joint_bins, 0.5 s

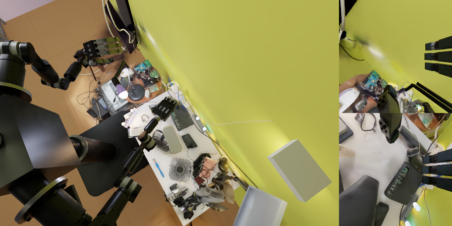R joints 120 -91 -99 -37 35 -8 -48, 518 -24 94, -15 -14 -98, -96 25 11, 101, tips -111 -47 142, -150 -161 134, -124 -180 134, -98 -200 127. L joints -72 -79 -159 72 -138 -111 -36, 416 444 295, 78 2 -63, 63 -1 78, 114, tips -112 42 144, -161 174 130, -136 196 129, -109 216 121. Camera 393 -329 1278, 13 22 -97, 85 -52 0

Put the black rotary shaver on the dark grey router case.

139 134 104 152 128 114 151 255 127 132 129 120 119 124 119 117 124 120 118 124 128 128 128 128 128 128 128 255 128 128 128 128 128 128 128 128 128 128 128 128
